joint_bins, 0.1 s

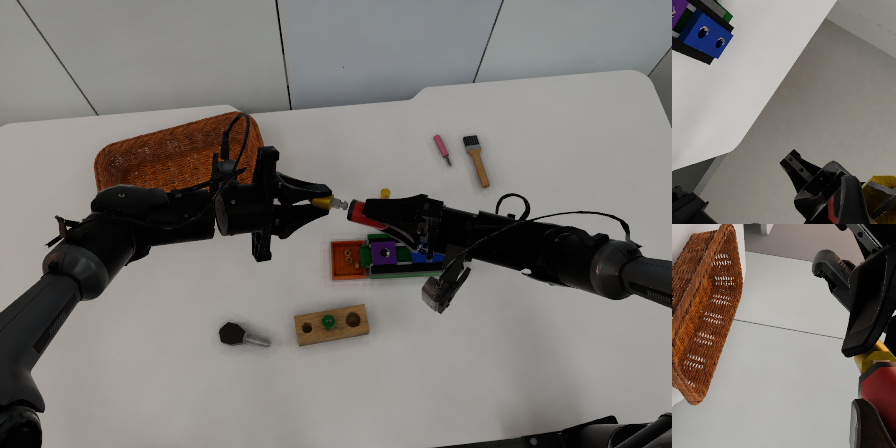R joints 14 100 -37 -52 -57 -73, 316 -50 273, 45 88 -13, -6 18 98, 26. L joints -22 106 -63 -84 57 -4, 347 18 271, 16 -92 -37, 59 -21 78, 20. Camera 76 34 846, 38 -6 -92, -14 -99 0

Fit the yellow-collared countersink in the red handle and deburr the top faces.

128 128 128 128 128 128 0 128 128 128 128 128 128 0
